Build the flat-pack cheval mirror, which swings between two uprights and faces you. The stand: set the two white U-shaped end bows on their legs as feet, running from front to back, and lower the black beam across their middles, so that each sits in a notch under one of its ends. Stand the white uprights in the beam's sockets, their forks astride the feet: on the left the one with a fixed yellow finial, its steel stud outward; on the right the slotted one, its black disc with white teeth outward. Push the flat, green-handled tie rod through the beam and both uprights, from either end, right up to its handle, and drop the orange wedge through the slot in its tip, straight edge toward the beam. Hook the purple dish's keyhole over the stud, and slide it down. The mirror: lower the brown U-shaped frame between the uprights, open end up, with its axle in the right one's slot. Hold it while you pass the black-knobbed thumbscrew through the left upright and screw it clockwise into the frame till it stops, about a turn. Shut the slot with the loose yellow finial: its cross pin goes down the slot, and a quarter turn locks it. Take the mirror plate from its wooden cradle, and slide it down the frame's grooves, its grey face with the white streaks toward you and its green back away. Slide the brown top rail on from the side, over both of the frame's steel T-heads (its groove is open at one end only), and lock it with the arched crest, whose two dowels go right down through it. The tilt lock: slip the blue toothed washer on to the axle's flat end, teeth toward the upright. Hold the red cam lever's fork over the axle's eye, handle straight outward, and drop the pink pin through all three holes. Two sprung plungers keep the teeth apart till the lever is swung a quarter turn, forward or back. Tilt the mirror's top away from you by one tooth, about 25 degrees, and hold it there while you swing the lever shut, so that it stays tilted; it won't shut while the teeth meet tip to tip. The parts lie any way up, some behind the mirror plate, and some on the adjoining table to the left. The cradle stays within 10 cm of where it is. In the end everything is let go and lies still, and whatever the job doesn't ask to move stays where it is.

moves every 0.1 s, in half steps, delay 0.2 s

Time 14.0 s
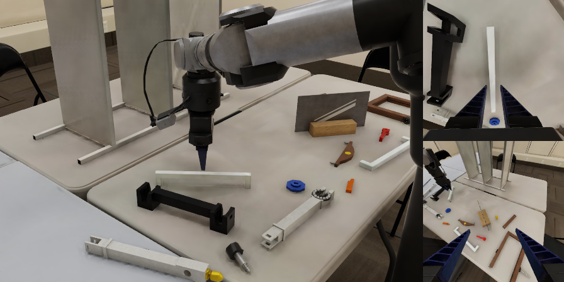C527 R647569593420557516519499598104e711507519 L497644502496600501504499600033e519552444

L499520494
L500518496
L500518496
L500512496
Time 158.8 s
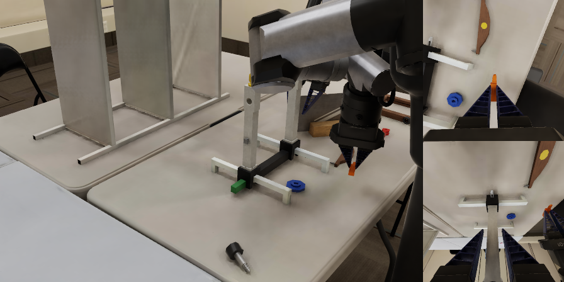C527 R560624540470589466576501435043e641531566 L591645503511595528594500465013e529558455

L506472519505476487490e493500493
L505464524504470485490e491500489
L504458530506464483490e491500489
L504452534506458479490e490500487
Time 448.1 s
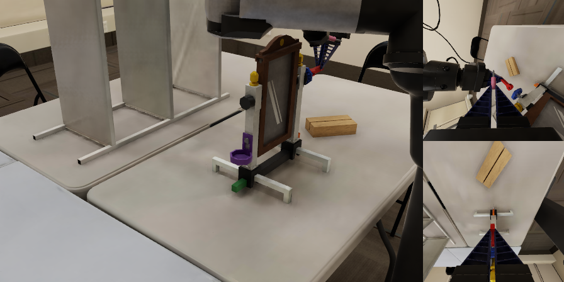C527 R577600560485598485576501435009e654520566 L577575540548562562480577439010e512527438

L480546498498528583491e547464573
L467522510504524582491e550464567
L460500519507518576491e551466558
L464482522510514567491e550470550
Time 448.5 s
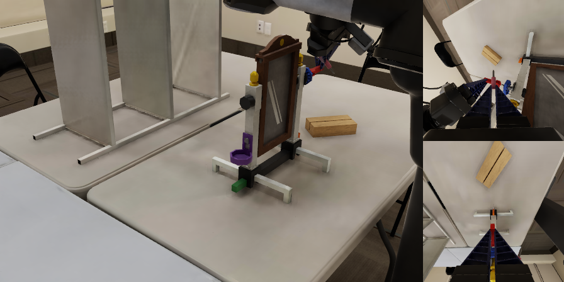C527 R577600560485598485576501435009e654520566 L574588539514584553429546447010e521520453

L469470524511512559491e545474541
L478466521510508547491e540478532
L484470518510506535491e529484523
L491480511506504519491e518490512
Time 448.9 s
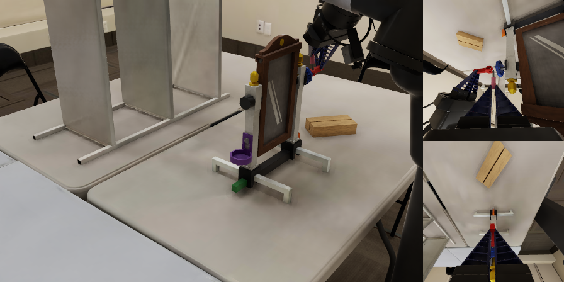C527 R577600560485598485576501435009e654520566 L567584544480579558410510457010e530514463

L498494502503502508491e507496505
hold
hold
hold
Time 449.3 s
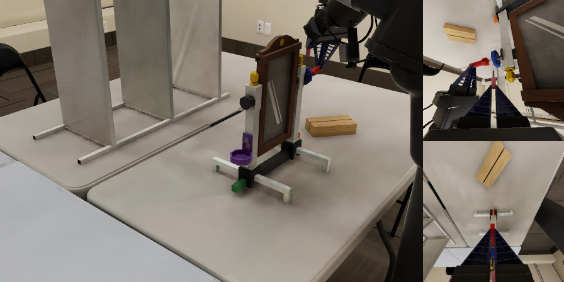C527 R577600560485598485576501435009e653520566 L565581546472573562409500459010e533512466

hold
R498500498
R496500496
R495500495
R496498496
R496498496
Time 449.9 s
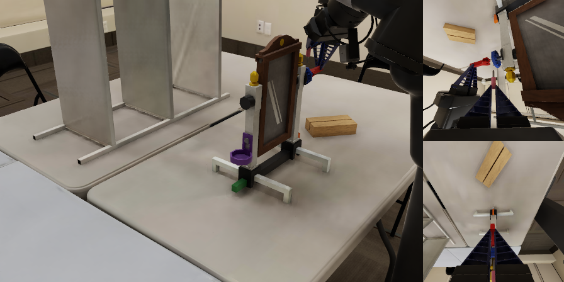C527 R577600559486598485576501434009e653520566 L565581546472573562409500459010e533513466

R494500497
R493500495
R496500496
hold
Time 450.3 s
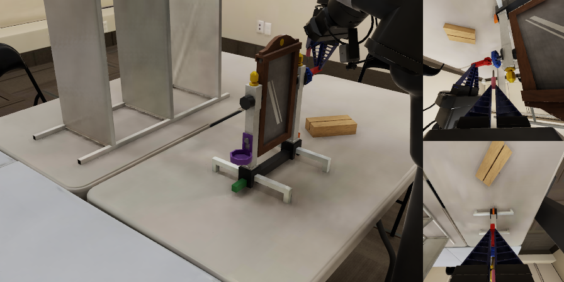C527 R576600558485598485576501435009e652521566 L565581546472573562409500459010e533512466

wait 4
R500500500500498500492
R498500498
R496498496
R496498496
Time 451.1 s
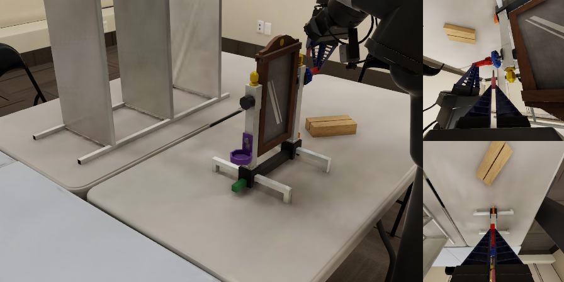C527 R576600558485598485576501435009e652521566 L565581546472573562409500459010e533512466

R496500496
R496500496
R497500494
R497500494
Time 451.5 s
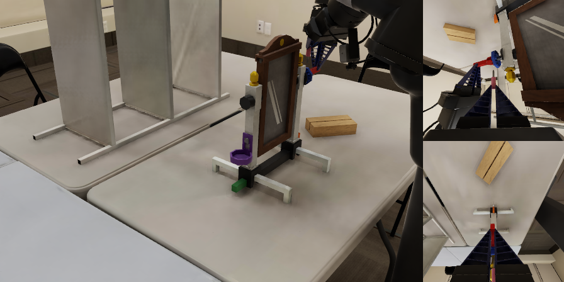C527 R574600557485598485576501435009e651521566 L565581546472573562409500459010e533512466

R495500495
R495500495
R495500495
hold
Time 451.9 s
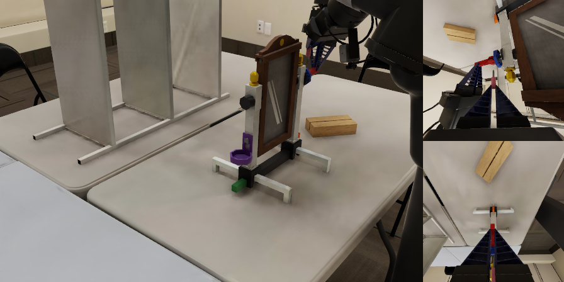C527 R574600556486598485576501435009e650521566 L565581546472573562409500459010e533512466

hold
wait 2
L498506500498498500491
L498514500
L496516498500496500491
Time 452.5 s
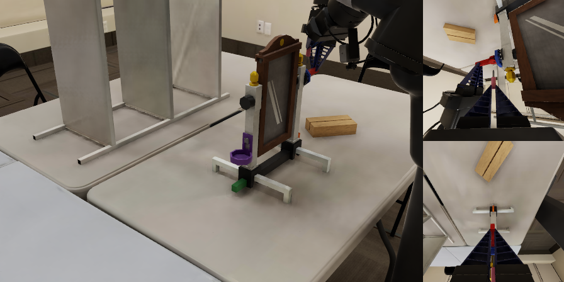C527 R573600555486598485576501435009e650521566 L565581546472573562409500459010e533512466

L496514498e511488505
L498514498e510482503
L498508500
L498510500498498500491
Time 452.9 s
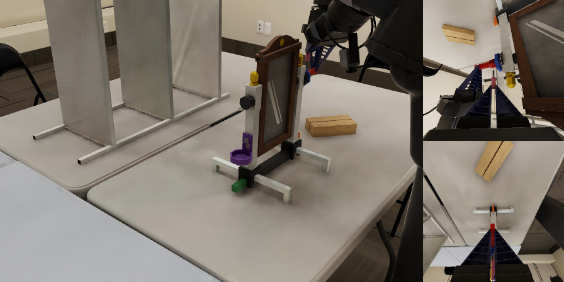C527 R573600555486598485576501435009e650521566 L565584545471573562410500457010e535512467

L498510500
L498510498
L498506498
Le504494502
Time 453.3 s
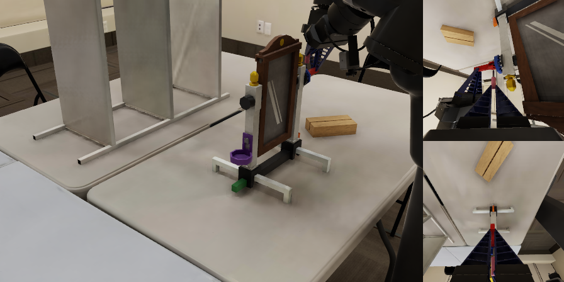C527 R573600555486598485576501435009e650521566 L565586545470573561410499457010e536511467

hold
hold
hold
hold
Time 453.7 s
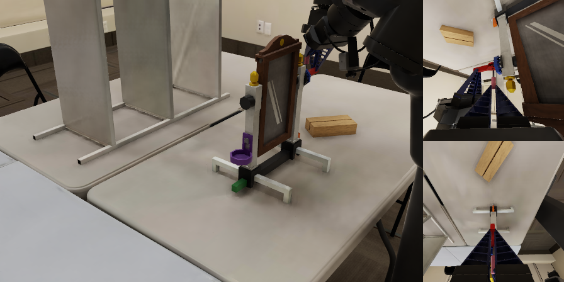C527 R573600555486598485576501435009e650521566 L564586545470573561410499457010e536511467

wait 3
L498498500502498500491
Re502500500 Le498510500
L500504500
L504510500
L504508500
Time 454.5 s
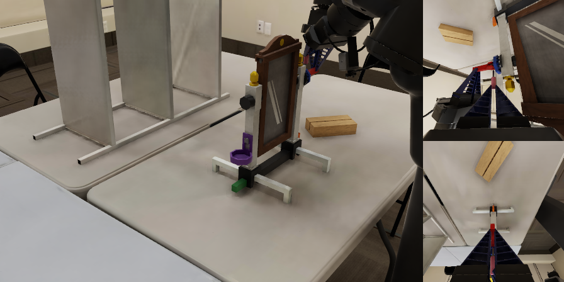C527 R573600555486598485576501435009e650521566 L564586545469573561410499456010e536512467

L500510500
L500510500
L500508500e504496504
Re502500500 L502504500e500506502
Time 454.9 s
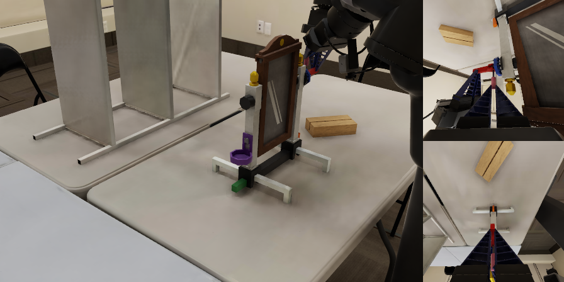C527 R573600555486598485576501435009e650521566 L564588545469573561410499456010e536513468

L500506500
L502512500
L502512500
L500512500e504500504
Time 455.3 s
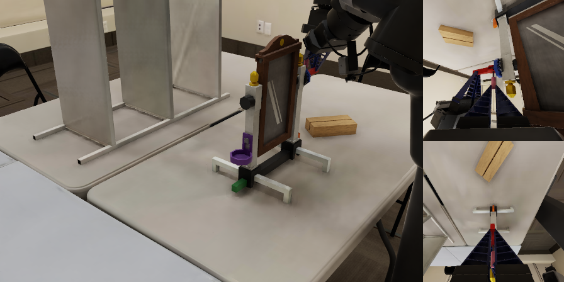C527 R573600555486598485576501435009e650521566 L564589545469573561410500456010e536514468

L500512500
L500508500
L500508500
L500508500
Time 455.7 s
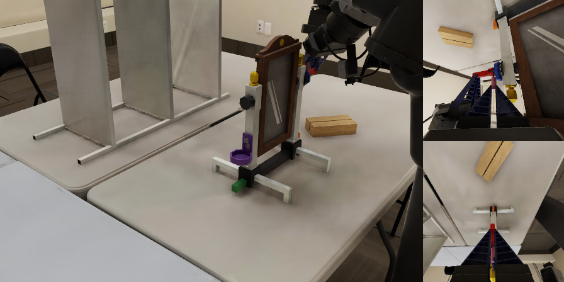C527 R573600555486598485576501435009e650521566 L564591545469573561410500456010e536514468

L500508500
L500510500
L500508500
L500504500
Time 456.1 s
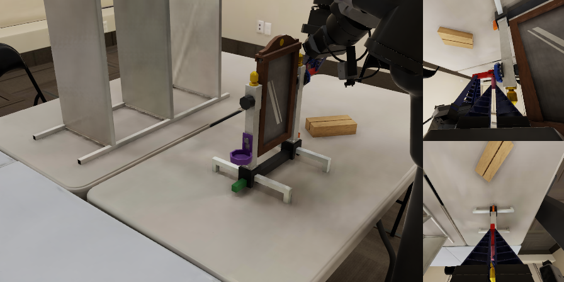C527 R573600555486598485576501435009e650521566 L564592545469573561410499456010e536515469

hold
hold
L502502500500500500514
L502502498500500500506
hold
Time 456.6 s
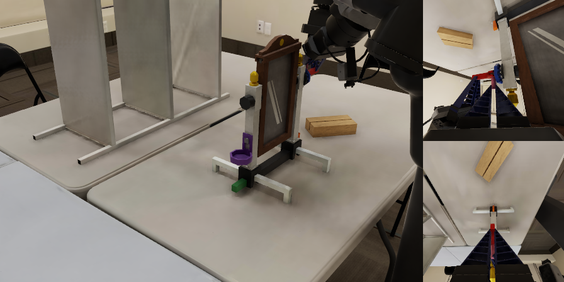C527 R573600555486598485576501435009e650521566 L564592545469573561410499456011e537515469

hold
hold
hold
hold
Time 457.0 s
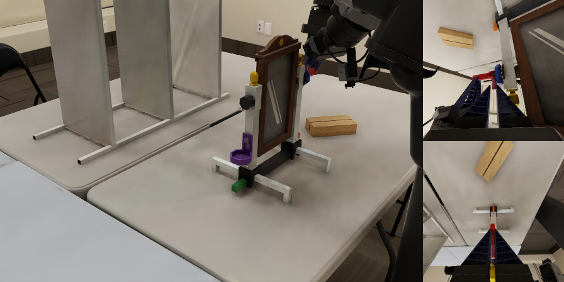C527 R573600555486598485576501435009e650521566 L565592545470573561410500456016e537515469

L503490494
L506480485
L510474483
L512474482
L509484491
L506492499
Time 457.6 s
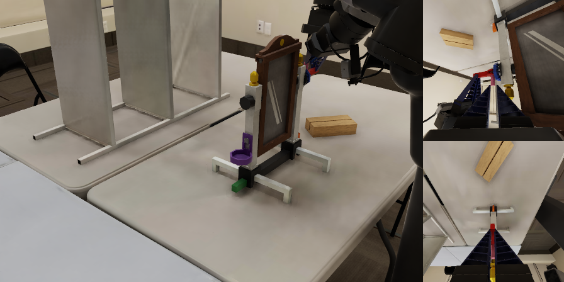C527 R573600555486598485576501435009e650521566 L565589542469573561410499455016e536513468

L502496500
L502496502
L502496502
L502496502
L502496502
L502496502
L502496502
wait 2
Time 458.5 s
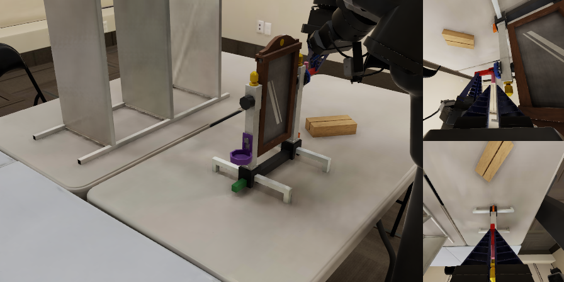C527 R573600555486598485576501435009e650521566 L566588541469573561410499456016e536512467

hold
L498504486498502496500e482504488
L493508457490506485500e447516458
L488510431487508477500e420526433
L489506441492506481500e436524439
L500506470497504490500e472514471
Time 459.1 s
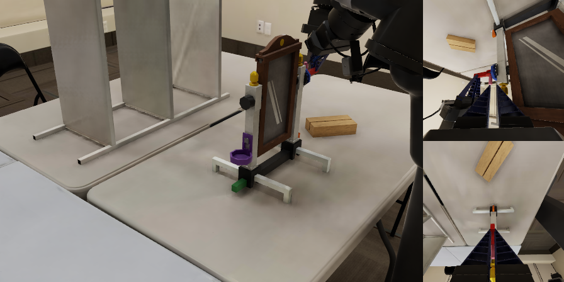C527 R573600555486598485576501435009e650521566 L565588536476577559409503458016e530513463

L503502492
hold
hold
hold
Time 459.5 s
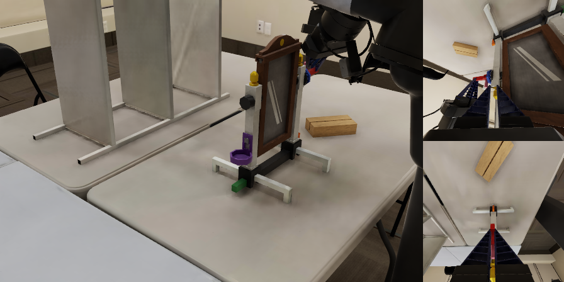C527 R573600555486598485576501435009e650521566 L564588530482580558409508460016e523516456

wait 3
L493496493498498498500e495500493
L471482473494496497500e476494465
L447464446489494493500e458488430
L437454427489494491500e451486405
L443454422491496493500e458486398
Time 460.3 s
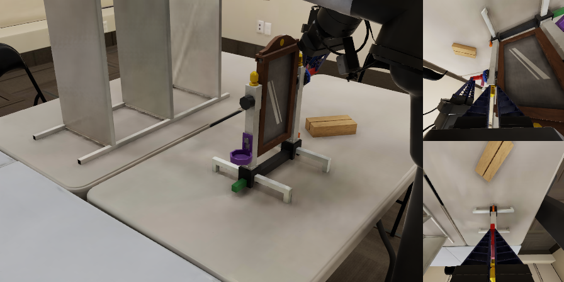C527 R573600555486598485576501435009e650521566 L560586526483582554410508458016e520515450

L455462429491498495500e471488411
L474476453494500497500e485492441
L490490481e495498476
L500498496
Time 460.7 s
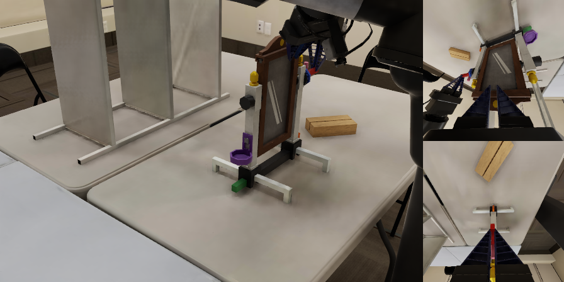C527 R573600555486598485576501435009e650521566 L549578511485587548411509456016e512512432

L500502498
hold
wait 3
L500500500500500500485
L500500500500498500485
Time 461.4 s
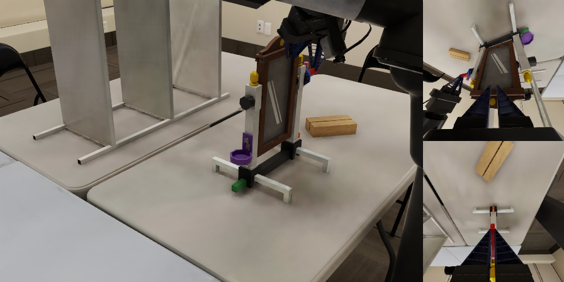C527 R573600555486598485576501435009e650521566 L548577509486587547411509456016e511512430

hold
hold
hold
hold
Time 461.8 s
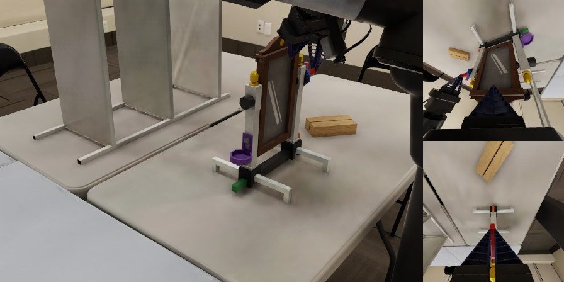C527 R573600555486598485576501435009e650521566 L548577509485587547411510455000e511512430

L491500507
L482498514
L476498517
L478500515e503480492
L485502510e505476491
R500500500493500493492 L483496510
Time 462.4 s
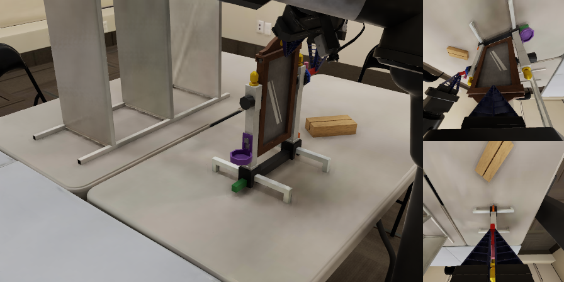C527 R573600555486598485576501435009e649521566 L545577512485587547411509455000e511512429

R500500500488500487492 L483498512
R498500502491500489492 L487498510
R500500502491500489492 L489500507
R500500502488502487492 L489500509
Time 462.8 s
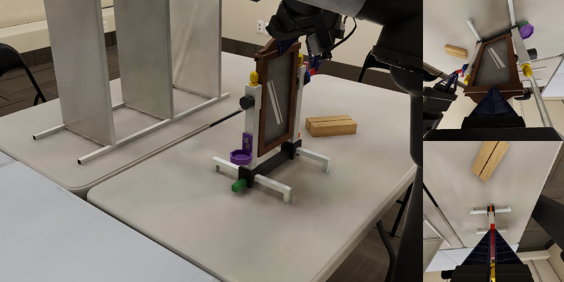C527 R573600555491598480576494436009e645522566 L542576514485587547411509455000e512509429

R498500502491502489492 L489502509e502490498
R498500502491500489492 L489502507e504488498
R500500502491500489492 L487500508
R498500502493502491492 L489500507
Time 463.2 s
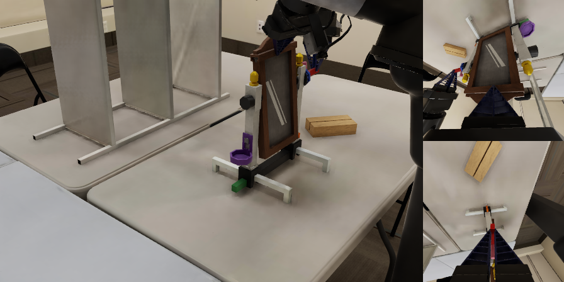C527 R573600555498596474575484436009e640524566 L541577516485587547411510455000e512509429

R498500502493500493492 L493500507
R500500500493500493492 L493500507
R500498502495502493492 L493502505
R500498502495500493492 L495504505
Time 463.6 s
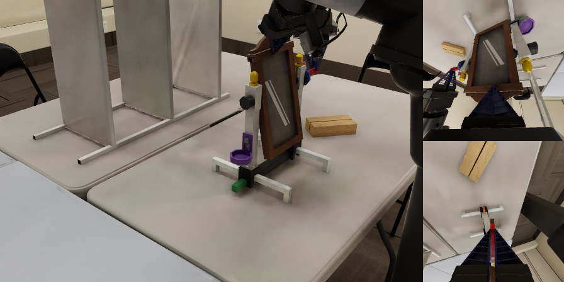C527 R573600555506594467574474438009e633526565 L538576517485587547411509455000e512508429

R498500500493500493492 L495504505
R498500500493502493492 L493502505
R500500502495502495492 L495502505
R500498502495500495492e481492494 L494504503
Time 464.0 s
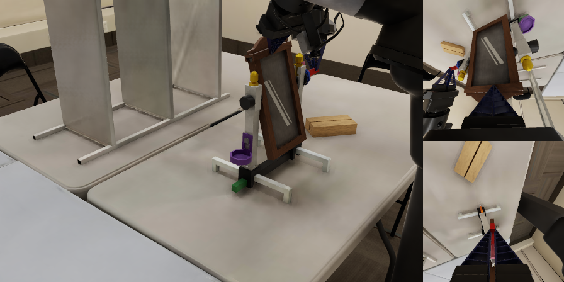C527 R574600555510592463572468439009e629527564 L537577518485587547411509455000e512509429

R500498500495500495492e475490491 L495504505
R500500502497500492492 L493504505
R500500502495500493492 L495504505
R498500500493500493492 L495504505
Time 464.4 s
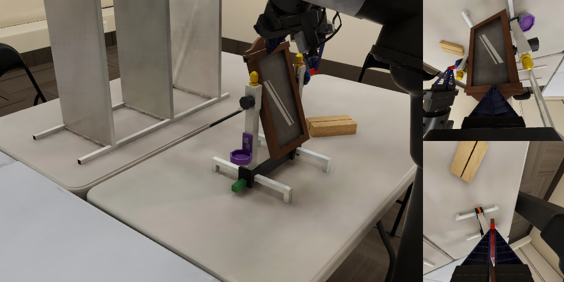C527 R574600555515590459571462440009e623527562 L536577519485587547411509455000e512509429

R498500500495500495492 L495504505
R498500502 L496502502
R500498502
hold
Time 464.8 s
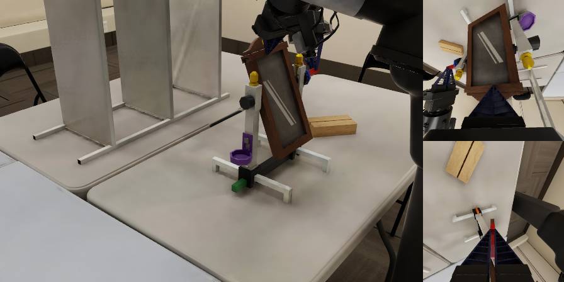C527 R573600555519588456569457442009e618529560 L535577520485587547411509455000e512509429

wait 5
R505498495505514495492
R509494491509528493492
R511494487509530493492
R510496485511530491492
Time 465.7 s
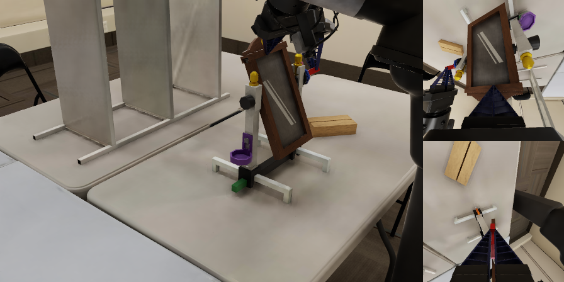C527 R574599555517589457563457435009e621527561 L535577520485587547411509455000e512509429

R508496485511528493492
R509494487511528493492
R507494487511530491492e529468505
R506496485511530493492e525470503
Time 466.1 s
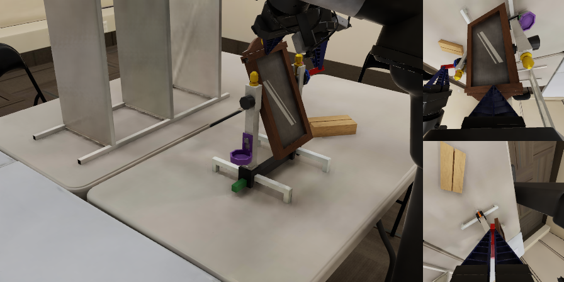C527 R576598552514591461542459419009e630523564 L535578520485587547411509455000e512509429

R506496485511528493492
R504496485511528491492
R502496486511530491492
R500496486511530493492
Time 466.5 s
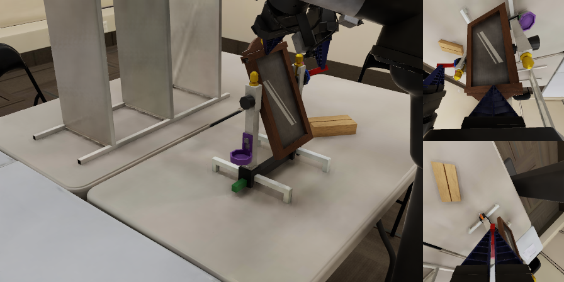C527 R577597549511593465519464409009e636517565 L535578520485587547411509455000e512509429

R500496486513528492492
R500496484513528492492
R498498484511530491492
R498498486509528491492
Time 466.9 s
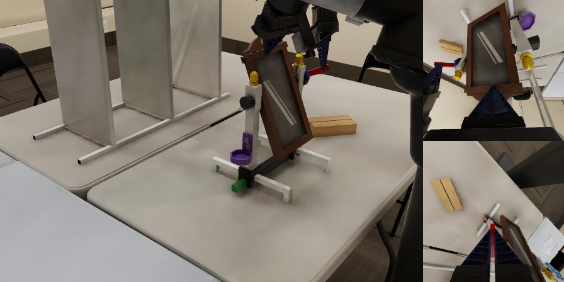C527 R577596546510595471494472404009e637514564 L535578520485587547411509455000e512509429

R497500492507516495492
R497500492508514497492
R497500490507520495492
R497500490507518495492
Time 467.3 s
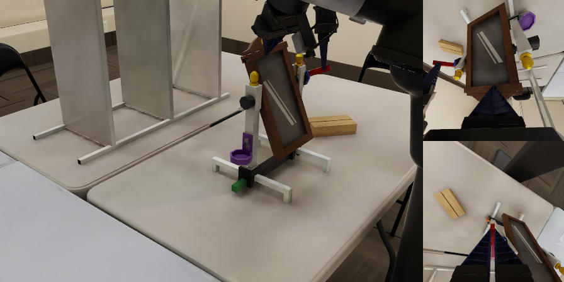C527 R577595543511596475475479406009e637511564 L535578520485587547411509455000e512509429

R495500493507516495492
R495500493505516495492
R495500493505516495492
R497500494506512497492
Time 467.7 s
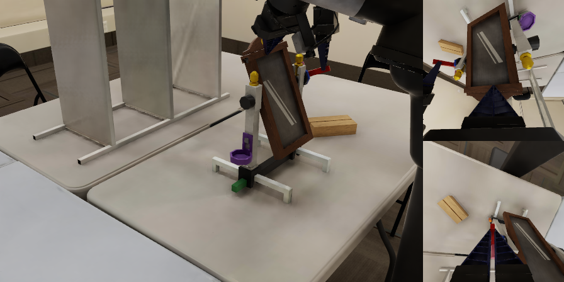C527 R576595541512597479461485409009e636509563 L535578520485587547411509455000e512509429

R495500495506512497492
R495500495505514495492
R495500495505512495492
R495500495506512497492
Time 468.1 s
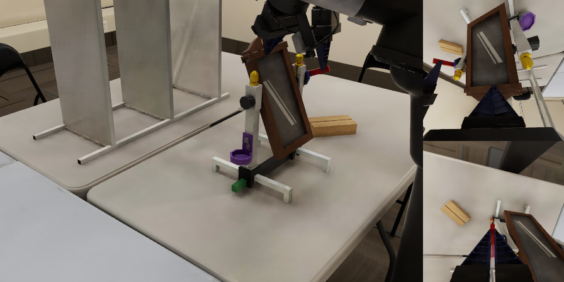C527 R576594540512597481451489414009e634508562 L535578520485587547411509455000e512509429

R497502494504510498492
R495502495504510498492
R493502495505512495492
R495500495505512495492
